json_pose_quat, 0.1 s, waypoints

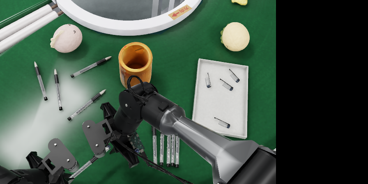R 245 43 87, -14 30 -94, -89 -45 -1, 25. L 165 148 76, 25 -33 -91, 74 67 -5, 5. Camera 7 -9 850, 45 -1 -89, 0 -100 2
{"right": {"position": [0.245, 0.043, 0.087], "rotation": [0.092, -0.840, 0.517, 0.139], "gripper": 0.025}, "left": {"position": [0.165, 0.148, 0.076], "rotation": [0.183, 0.390, 0.896, -0.105], "gripper": 0.005}}

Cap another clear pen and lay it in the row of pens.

{"right": {"position": [0.274, -0.017, 0.079], "rotation": [0.076, -0.806, 0.574, 0.122], "gripper": 0.026}, "left": {"position": [0.172, 0.127, 0.070], "rotation": [0.173, 0.322, 0.927, -0.086], "gripper": 0.000}}
